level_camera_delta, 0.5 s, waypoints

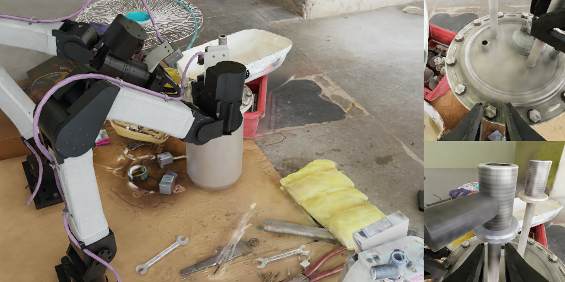R -7 561 1034, -18 5 98, 98 -4 18, 17. L -81 605 1052, 77 56 30, 35 3 -94, 19. Camera 859, 0 58 82, 100 0 0

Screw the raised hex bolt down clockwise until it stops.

R494500502500497499483 L500494504500467496501
